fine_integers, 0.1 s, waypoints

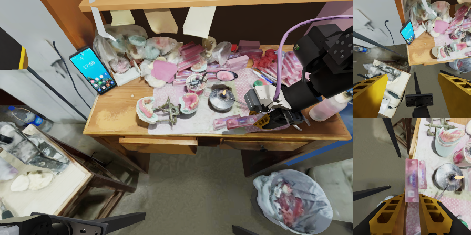R 326 -150 242, -8 53 -85, 96 28 8, 21. L 279 347 454, 46 -2 -89, -4 -100 0, 93. Camera 108 12 612, 48 11 -87, 12 -99 -6
32631,-14978,24193,-15902,-21698,-5467,2102,27863,34657,45381,30411,-579,7398,9300

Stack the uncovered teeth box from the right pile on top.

32814,-14389,24093,-15665,-21698,-5288,1382,27852,34646,45398,30404,-582,7404,9300
